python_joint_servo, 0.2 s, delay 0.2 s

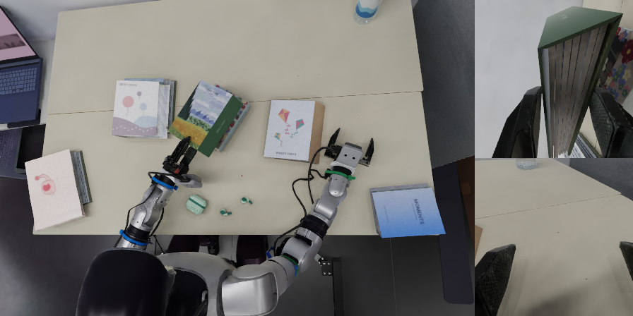R joints -17 -25 -27 35 15 -3 8, 349 -409 35, 89 -40 -21, -39 -92 5, 82. L joints -10 21 -22 -10 56 -8 -4, 334 30 113, 83 -55 2, -12 -21 -97, 34. Camera 134 -206 870, 19 14 -97, -1 -99 -15
right.servo_j([-0.304, -0.444, -0.471, 0.614, 0.262, -0.061, 0.138])
right.gripper.move(0.082)
left.servo_j([-0.179, 0.367, -0.381, -0.178, 0.970, -0.134, -0.076])
left.gripper.move(0.034)

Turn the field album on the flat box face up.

left.servo_j([-0.138, 0.382, -0.326, -0.046, 0.752, -0.387, 0.196])
left.gripper.move(0.000)
